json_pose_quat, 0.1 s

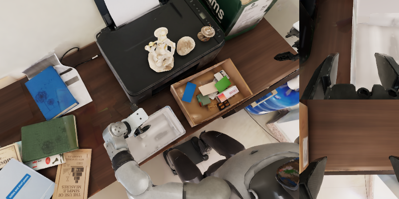R 280 -374 173, 37 -4 -93, 11 -99 8, 81. L 286 197 60, 7 -68 -73, -99 -12 2, 46. Camera 165 225 763, 26 -11 -96, -42 -91 -1
{"right": {"position": [0.280, -0.374, 0.173], "rotation": [0.031, 0.980, 0.061, 0.186], "gripper": 0.081}, "left": {"position": [0.286, 0.197, 0.060], "rotation": [0.251, 0.697, -0.614, 0.272], "gripper": 0.046}}

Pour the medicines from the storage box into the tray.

{"left": {"position": [0.287, 0.195, 0.078], "rotation": [0.252, 0.695, -0.614, 0.276], "gripper": 0.049}}
